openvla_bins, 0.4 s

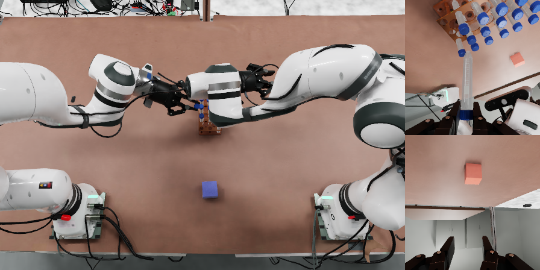R 266 -211 904, 88 -19 44, -35 -88 32, 42. L -27 -106 880, 85 29 44, 31 -95 2, 20. Camera 1045, -1 -35 -94

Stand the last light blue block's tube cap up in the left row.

138 126 124 126 129 134 120 141 141 137 103 132 104 0
